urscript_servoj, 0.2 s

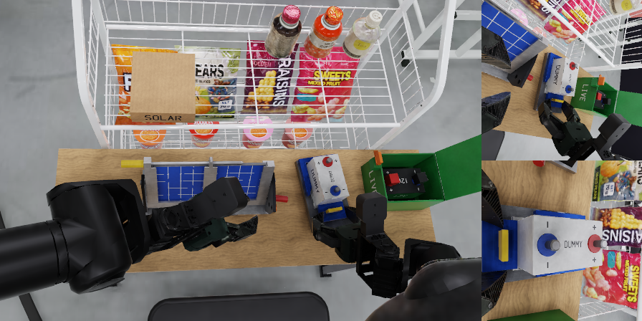R joints -23 -52 90 -111 -73 -3 -55, 318 -150 -75, 62 9 -78, 14 -99 0, 60. L joints 108 109 61 -133 54 15 4, 295 68 78, 27 -70 -67, -93 -36 1, 32. Camera 133 204 854, 31 -15 -94, -5 -99 14
servoj([-0.4030, -0.9128, 1.5761, -1.9449, -1.2769, -0.0589, -0.9632]) # right
rq_move(84) # right
servoj([1.8777, 1.8940, 1.0641, -2.3294, 0.9500, 0.2628, 0.0637]) # left
rq_move(164) # left

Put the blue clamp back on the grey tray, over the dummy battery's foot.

servoj([-0.3967, -0.9049, 1.5780, -1.9261, -1.2722, -0.0670, -0.9557]) # right
rq_move(119) # right
rq_move(163) # left
